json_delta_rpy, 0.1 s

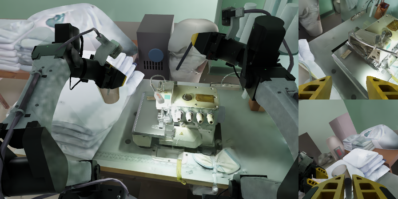R 308 -75 415, 60 80 4, 73 -54 -42, 8. L 273 157 305, 58 -58 -57, -70 -71 3, 42. Camera -252 -19 699, 72 12 -68, 11 -99 -5

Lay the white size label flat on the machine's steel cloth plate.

{"right": {"position": {"x": -2.2, "y": -11.4, "z": -0.6}, "rotation": {"roll": -0.6, "pitch": -0.7, "yaw": -2.2}, "grip": 0.00}, "left": {"position": {"x": -1.6, "y": 10.0, "z": -1.9}, "rotation": {"roll": 0.3, "pitch": -0.1, "yaw": 0.8}, "grip": 0.45}}
